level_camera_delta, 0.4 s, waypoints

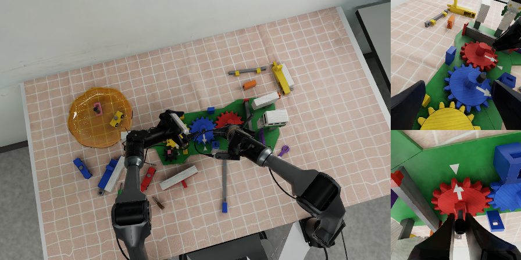R 136 1104 298, 2 89 45, -100 0 6, 13. L -27 1091 311, 74 53 41, 56 -15 -82, 89. Camera 1180, 0 97 26, 100 0 0

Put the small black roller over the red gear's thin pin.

R498509497500500500487 L499501500500500500501
